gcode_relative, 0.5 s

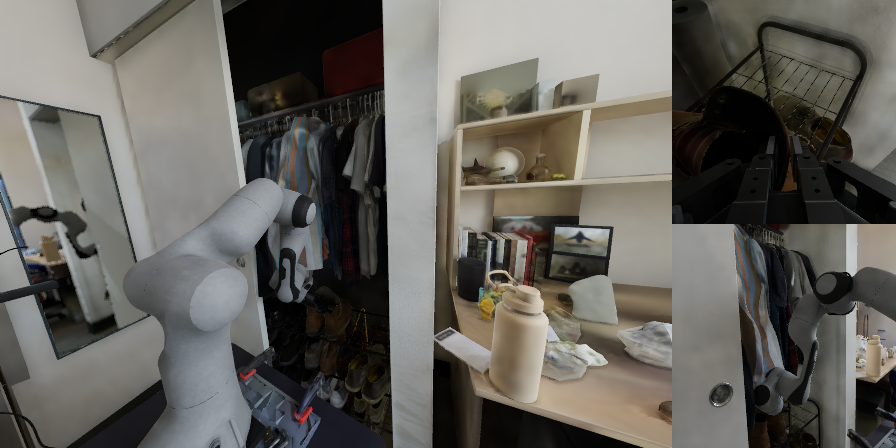R 593 112 -90, 49 -60 -63, -78 -62 -2, 11. Camera -133 -413 494, 84 52 -17, 52 -85 -7

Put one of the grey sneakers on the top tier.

G91 G1 X0.9 Y-0.2 Z0.7 A0.0 B-0.2 C0.0 S39.2
